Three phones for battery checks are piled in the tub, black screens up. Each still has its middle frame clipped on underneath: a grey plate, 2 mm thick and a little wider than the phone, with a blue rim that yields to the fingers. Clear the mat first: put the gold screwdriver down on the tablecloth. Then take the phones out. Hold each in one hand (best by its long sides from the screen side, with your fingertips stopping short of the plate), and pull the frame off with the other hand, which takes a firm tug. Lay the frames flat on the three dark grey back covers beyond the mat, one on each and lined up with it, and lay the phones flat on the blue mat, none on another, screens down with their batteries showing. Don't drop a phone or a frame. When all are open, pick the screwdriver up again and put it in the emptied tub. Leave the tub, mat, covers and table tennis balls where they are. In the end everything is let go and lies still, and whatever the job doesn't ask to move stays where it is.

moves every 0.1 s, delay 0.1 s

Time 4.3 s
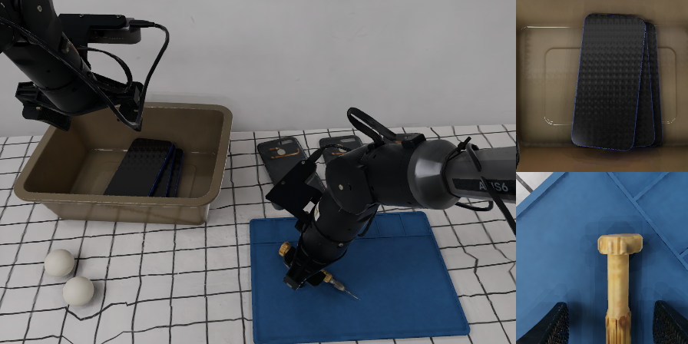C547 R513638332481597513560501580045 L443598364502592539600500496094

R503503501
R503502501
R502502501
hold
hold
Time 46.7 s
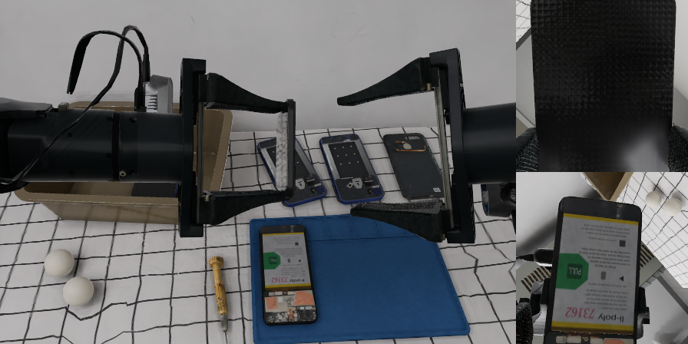C547 R514565313411534529506574433085 L504568318596520517502430572069

R469494498494504510500
R475501504496502505500
R480506506497501503500
R488506506
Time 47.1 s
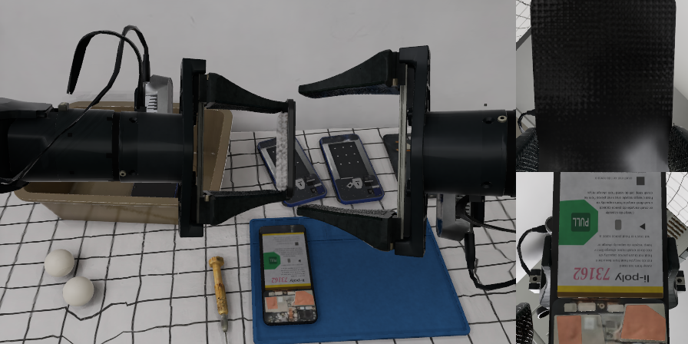C547 R505563312409527530498571430085 L504568318596520517502430572069

R494504506
R498504506
R499504505
R499504505
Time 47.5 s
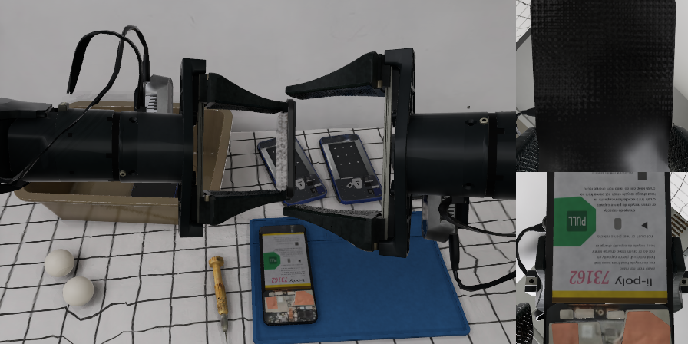C547 R504563312408526530497572430085 L504568318596520517502430572069

R499505505
R499504504
R499502503
hold
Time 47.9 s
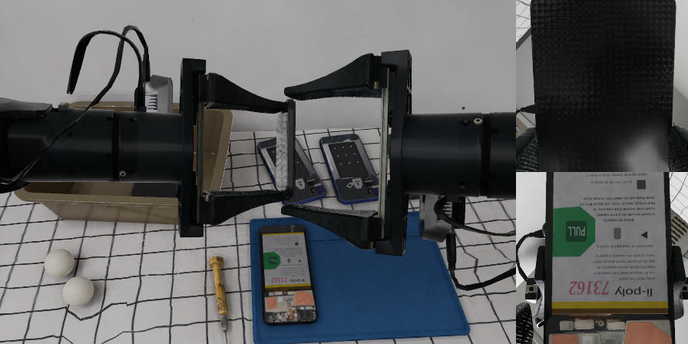C547 R504564313409527531497571429085 L504568318596520517502430572069

hold
hold
hold
R500500500499500500460
R499500500499500500460
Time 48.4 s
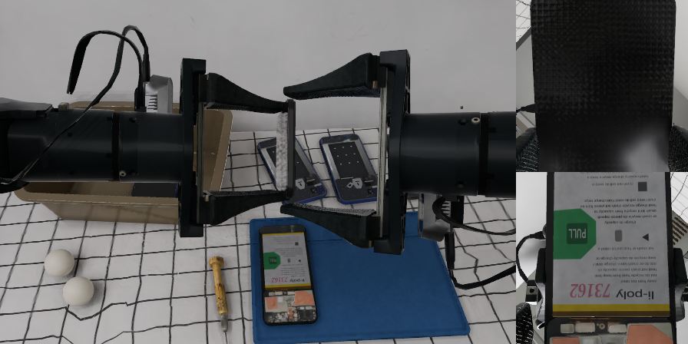C547 R504564313409527531497571429078 L504568318596520517502430572069

R499500500499500500460
R500500499499500500460
R500500499499500500460
R500500499500500499460
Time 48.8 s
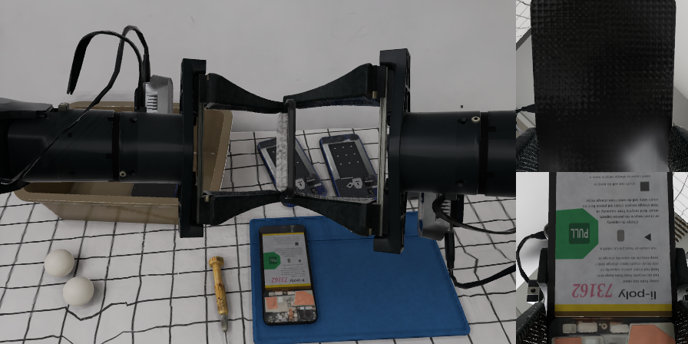C547 R504564313409527531497571429069 L504568318596520517502430572069

R500500499
R500501499
R500501499
hold
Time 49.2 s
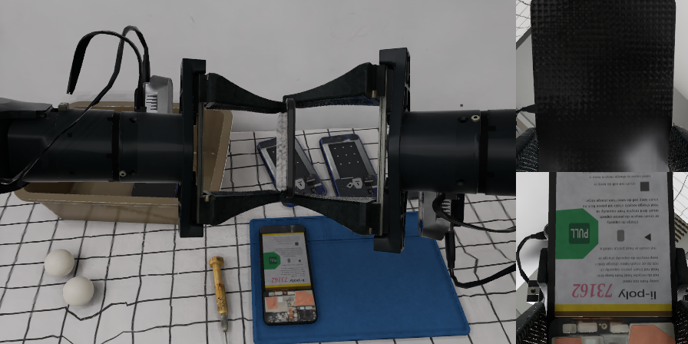C547 R504564313409527531497571429069 L504568318596520517502431572069

L500500500500500500525
L500500500500500500525
L500500500500500500520
hold
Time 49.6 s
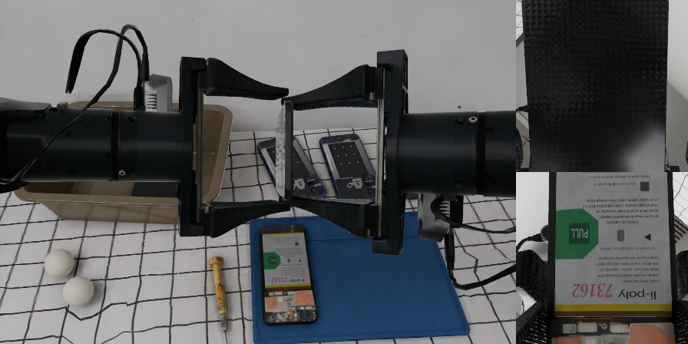C547 R504564313409528531497570429069 L504567318596520518501430572092

L500502500
L500502500
hold
L492499498500499503500
L484497496500497504500
R507499499 L473506501506497515500
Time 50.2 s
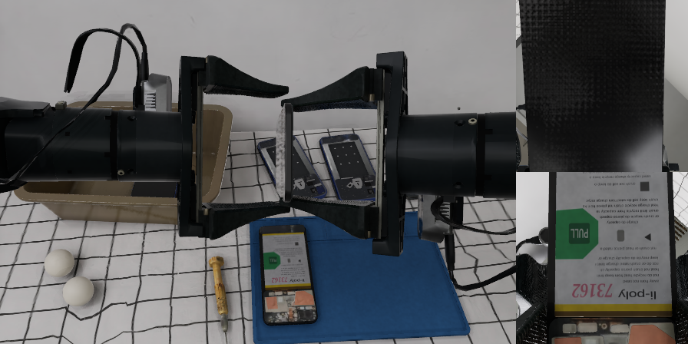C547 R504564313409528531497570429069 L503566317596520518502430571093

R514499499 L465518507510498524500
R525512501504495492490 L464535520516504534500
R531524501508491483490 L466544531520508538500
R529539502513486472490 L463549541521511541500
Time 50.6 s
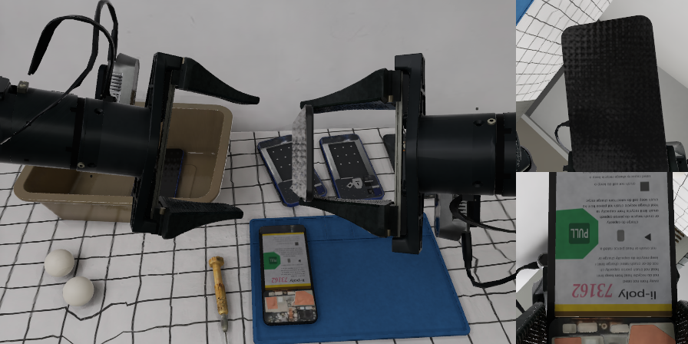C547 R509567314410531531501571430069 L494571319589541519522424562093

R524548504515484466490 L458552546522513542500
R521553508516483462490 L451548550522514542500
R520554510517483462490 L446543553522514542500
R518554512518484461490 L441536558521514542500
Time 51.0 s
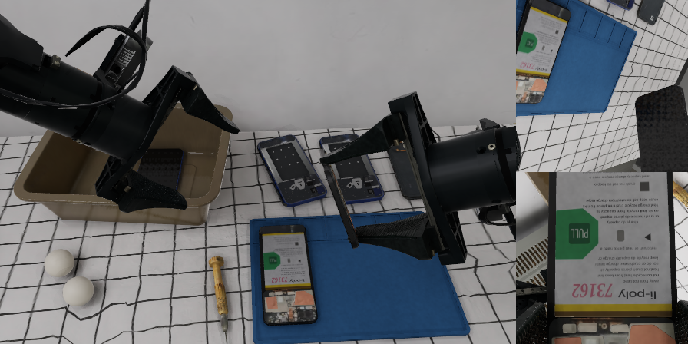C547 R518585315424562521545572448069 L480588334562576519569436533093

R517553515519485461490 L437531561521514542500
R516552517519485462490 L435524561520514541500
R515551519519486462490 L435518560519513541500
R514550520520486462490 L443510553516511535500
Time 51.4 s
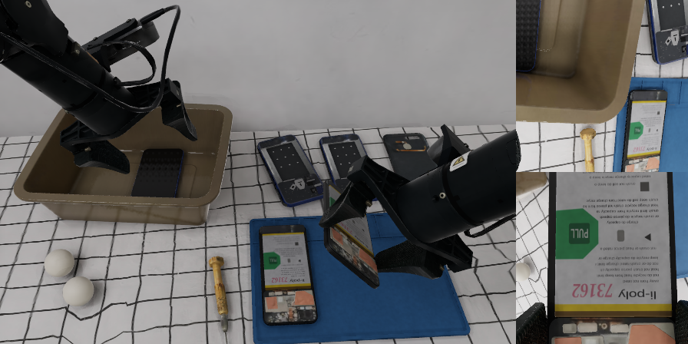C547 R523604317453585522582552474069 L461597352528592528595469508093

R513549521521486463490 L451505545514509530500
R512548520520486465490 L463501534510506521500
R510548518519486467490 L472499526508504516500
R507544515515489475490 L482499517505502509500
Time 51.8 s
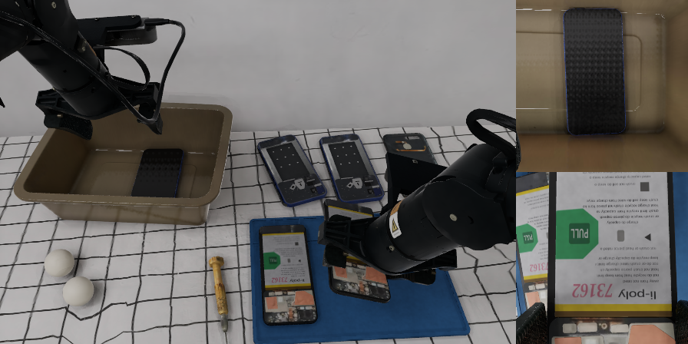C547 R528619321483593533598520495069 L450598362508593535600493497093

R503540512512491482490 L488499511503501505500
R499534508507494491490 L492500508503500503500
R498530506504497497490 L493500506502499502500
R497523503 L493500506
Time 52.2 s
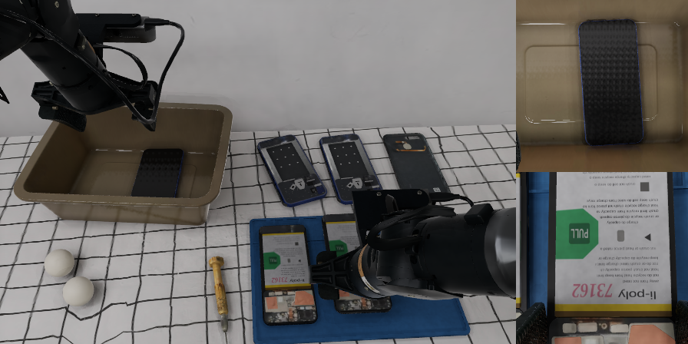C547 R530634324500590543600498505069 L448598364504593537600498495093

R496518502 L494500506
R497510501 L495500505
R497505501 L496500503
R498502500 L498499502
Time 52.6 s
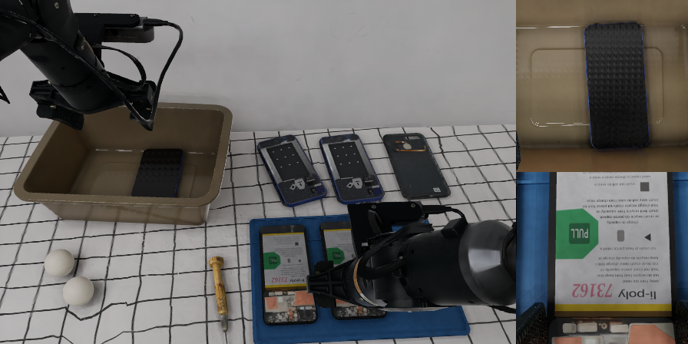C547 R530638325499590544600499504069 L447598365503593538600499495093

R498502500
R498502500
R498502500
R499502500
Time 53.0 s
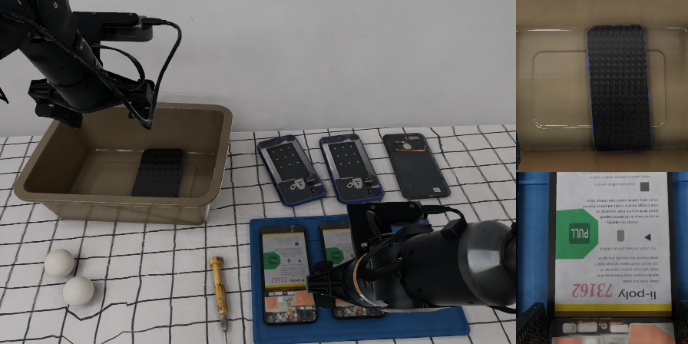C547 R529638325499590544600499505069 L446598365502592538600499495093

hold
hold
hold
R500500499500500500516 L501507501
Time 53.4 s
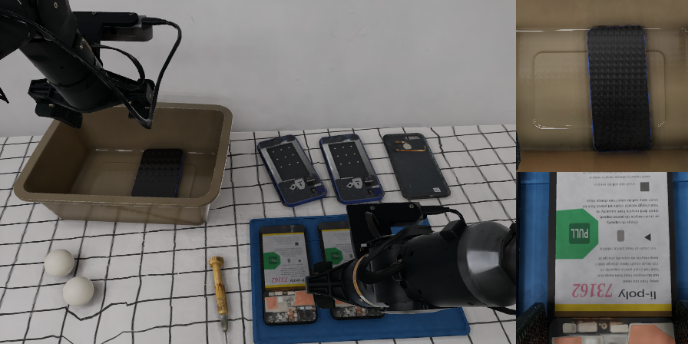C547 R529638325498590544600499505069 L446598365502592538600499495093

R500500499500500500516 L503514503498500500500
R500493498500500499512 L506533508495499500500
R500486497 L509549510493498501500
R500466494499502503500 L511560514492497501500
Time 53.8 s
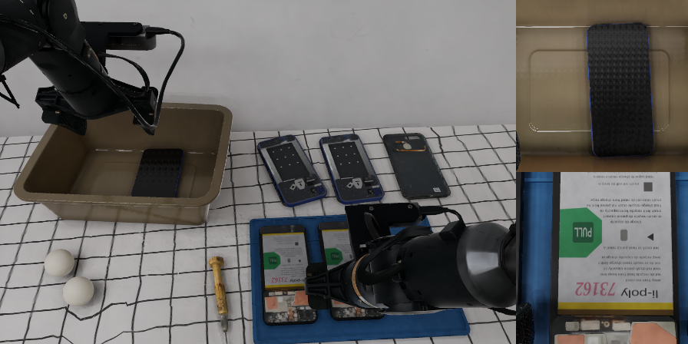C547 R529638324498590544600499507084 L446604367502594535600499497093

R501447492499504505500 L515565515492497501500
R500438490495508514500 L515558513493498501500
R500438489492512522500 L514551511494499501500
R499449490490512524500 L510538507496499500500
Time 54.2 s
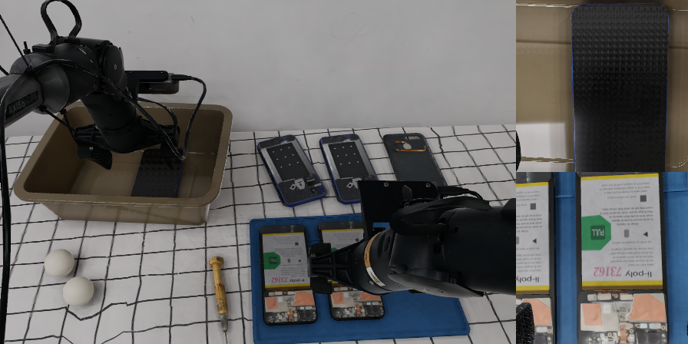C547 R528620321488591541599513500084 L449628372499597525600501501093

R498459491491511522500 L507528504
R498472493493508516500 L505519502
R498479496496505511500 L505514501
R499486498498503506500 L505509499
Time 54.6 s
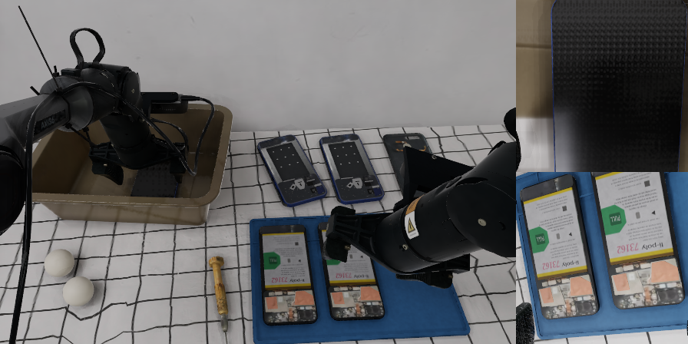C547 R528612318476591534595530488084 L450635373499597524600501502093

R500490500499501504500 L505506497
R500492501 L504504496
R500493501 L504504495
R499493501 L503503496
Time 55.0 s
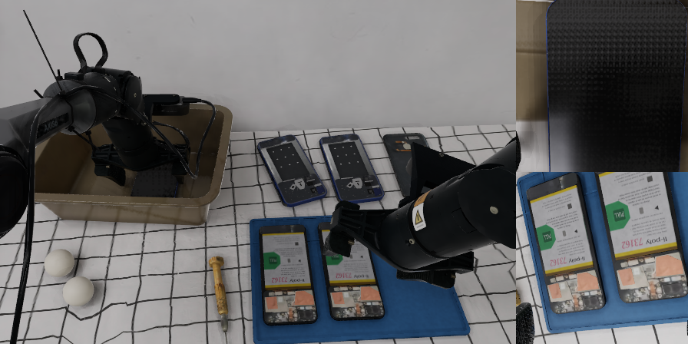C547 R528611318473590533593533486084 L451637373499597524600500502093

R500493501 L502502498
R500494501
R500496500
hold
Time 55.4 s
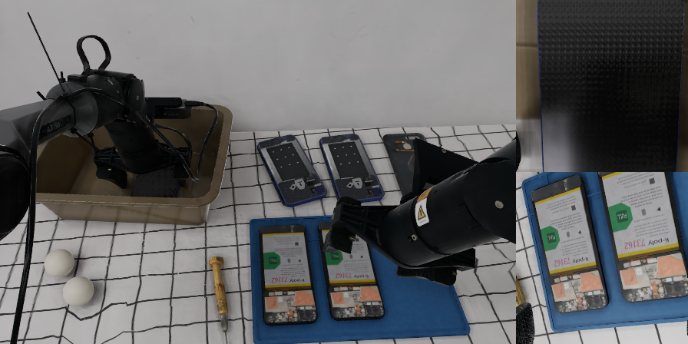C547 R528609318472590533593534486084 L451637373499597523600501501093

hold
hold
hold
R500500500500500500510 L502500500500501500460
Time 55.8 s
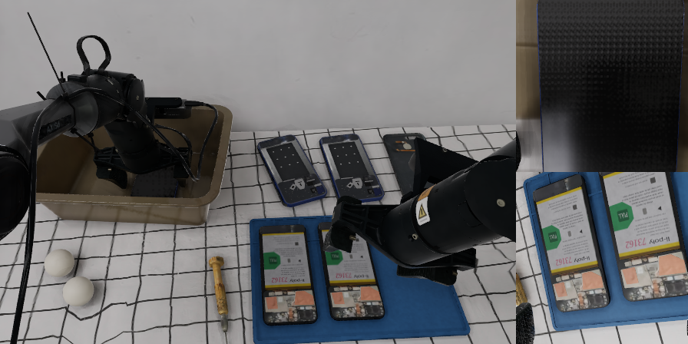C547 R528609318472590533593534486084 L451637373499597523600501501093

R500500500500500500510 L503499500500501500460
R500497500500501501505 L503500500500501500460
R499495499499502503500 L502500500500501500460
R499489498497504508500 L501491500500501500460
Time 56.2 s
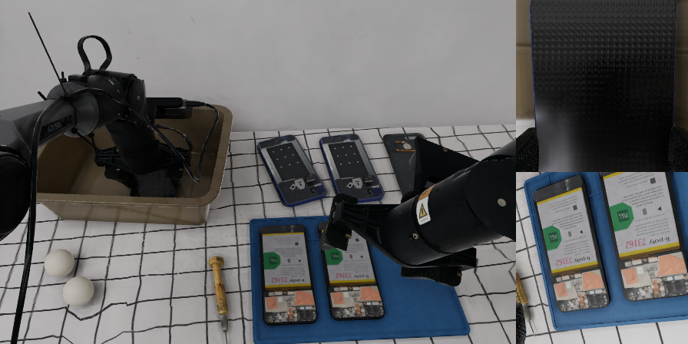C547 R528608318471590533592535485093 L452637373499597523600501501069

R498485497496505511500 L501482501500501500460
R497477495494507516500 L501458500501501501490
R496472493492509520500 L501434500504501500490
R495467492491510523500 L504414497507501498490
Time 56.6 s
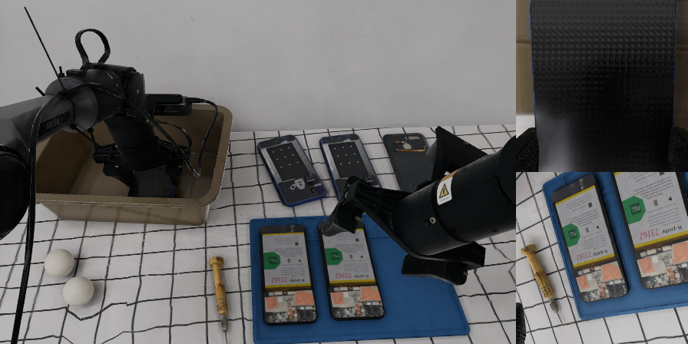C547 R527603317462587531586546477093 L452633372499598522600501501069

R495465491490511524500 L506404494510501497490
R494464492490511525500 L525423476503498486490
R494464491490511525500 L544445459496497476490
R494464491490511525500 L559467445488495467490
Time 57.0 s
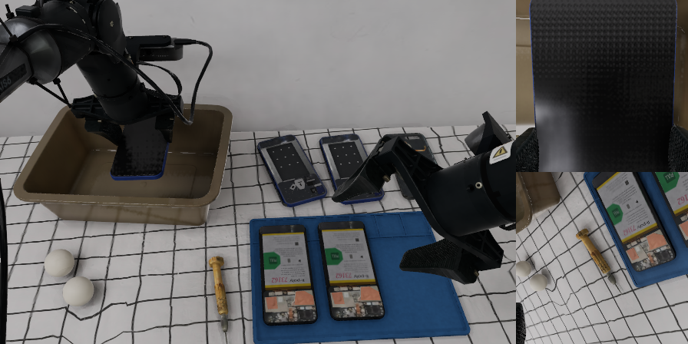C547 R526591315443577529566563460093 L455608368506596528600494502069

R495464491490511526500 L566479438483494463490
R495465491490511526500 L566477437481492462490
R495467490489511526500 L564471438481490461490
R496468490488511525500 L561461440481488459490
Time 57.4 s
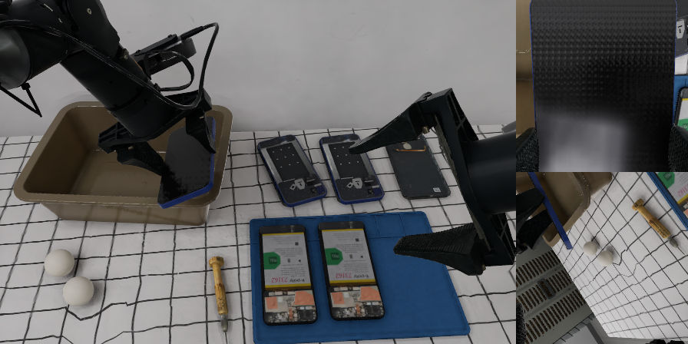C547 R525577313427561532539575446093 L476602349541590513589458515069

R496468490487511525500 L559454442480487458490
R494471491488510524500 L552447449480485458490
R491475493489509523500 L546443454480484458490
R484485498491504520500 L536442461480483460490
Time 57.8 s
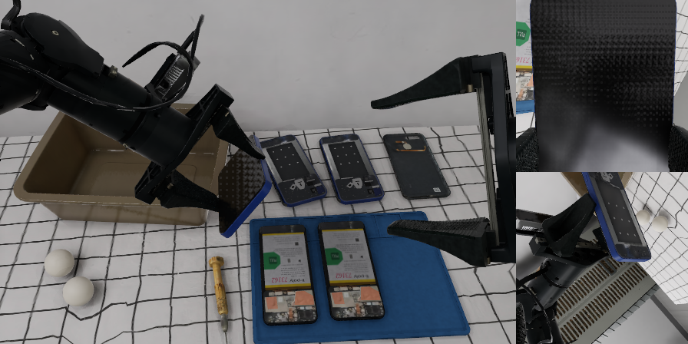C547 R523564311416541536508575434093 L495588328578562504554429546069

R478493503492501517500 L529441467480483461490
R475502506495498512500 L519448478483484467490
R474510509496497508500 L512454484486486471490
R474513510497498505500 L506465490491490479490
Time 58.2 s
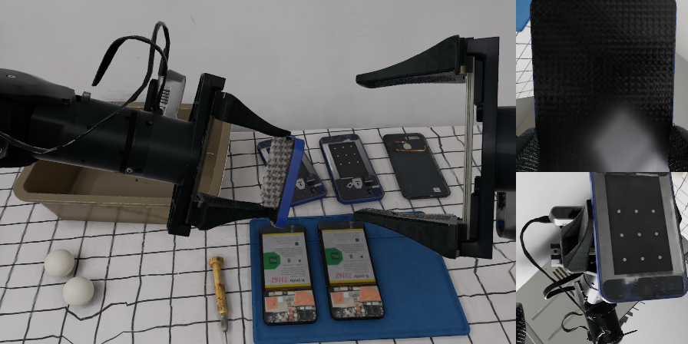C547 R515561311410528532498572431093 L503575320594533512516428568069

R474513508497498503500 L503472494494493484490
R476510506 L502479496498497490490
R479508505 L501484498500499494490
R484505504 L501487498501500496490
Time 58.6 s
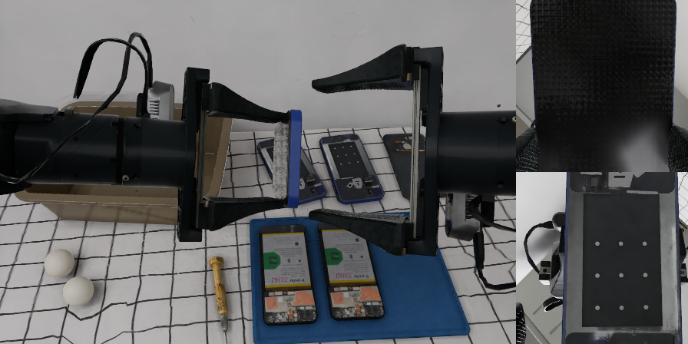C547 R508563312408526530498571430093 L503571319596524517504431572069

R489505505 L501488498501500496490
R493505505 L501488498501500496490
R496505504 L501488497501500496490
R497506504 L501490498501501497490
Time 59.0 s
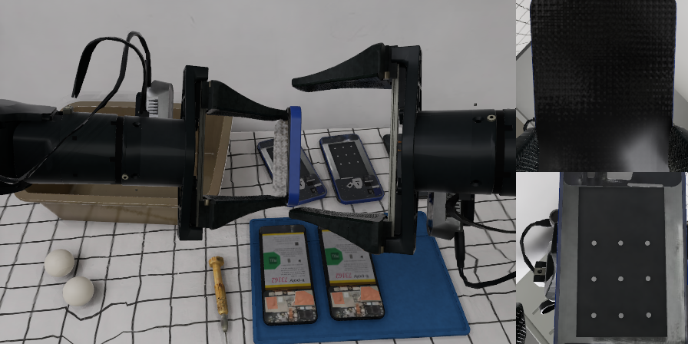C547 R505562312408526530497572430093 L503569319596522518503431572069

R498506503 L501493497
R498506503 L501496498
R498506503 L501497499
R498505503 L501497500
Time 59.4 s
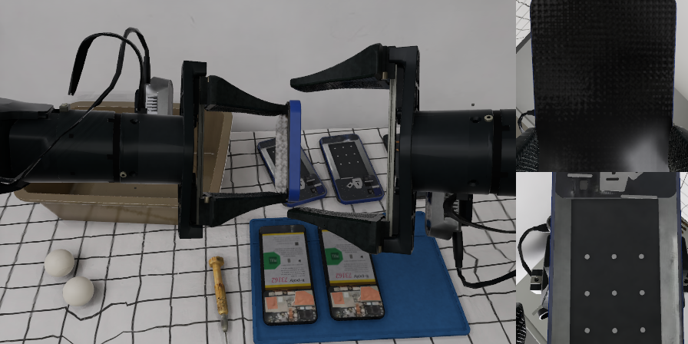C547 R505563313408526530497571430093 L504568318596521517502431572069

R499503502 L500498500
hold
hold
hold
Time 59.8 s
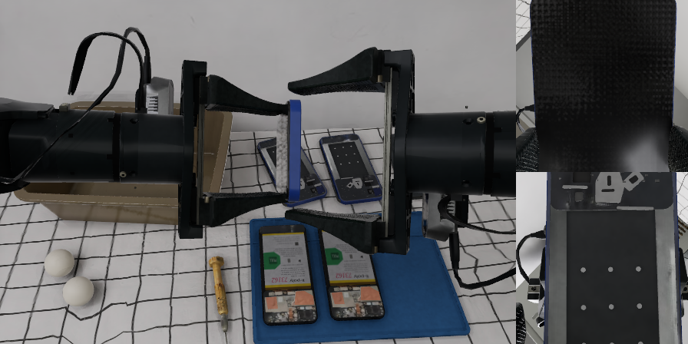C547 R505564313409527531497571429093 L504568318596521517502431572069

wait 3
R500501500500500499460
R500501500499500498460
R500501500499500498460
R500502500499500498460
